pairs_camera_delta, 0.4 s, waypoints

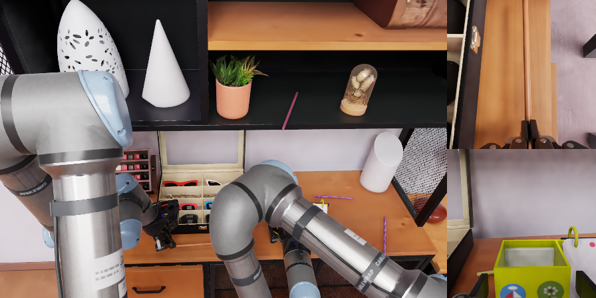R 221 233 1064, 4 -51 86, 100 4 -2, 88. L -168 311 1025, 33 70 63, 9 64 -76, 6. Camera 947, 2 -76 -65

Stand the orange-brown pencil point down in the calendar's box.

R: position x=+50 y=+19 z=-36 rotation rx=-4.2 ry=-2.0 rz=+0.7 grip=-25 | L: position x=+61 y=-43 z=-10 rotation rx=+11.0 ry=+13.4 rz=+10.1 grip=-6
